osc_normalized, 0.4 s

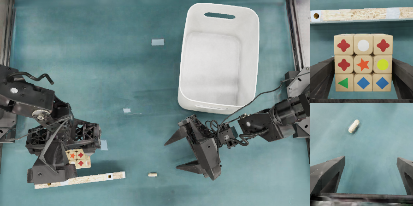R -135 -49 44, -30 82 -49, 88 43 19, 61. L -130 188 115, -38 -2 -92, -7 100 0, 56. Camera -169 -9 810, 22 1 -97, -2 -100 -1

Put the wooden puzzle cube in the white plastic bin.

[0.000, 0.000, 0.000, 0.000, 0.000, 0.000, -1.00, 0.208, -0.355, 0.259, 0.002, 0.003, 0.325, -0.31]
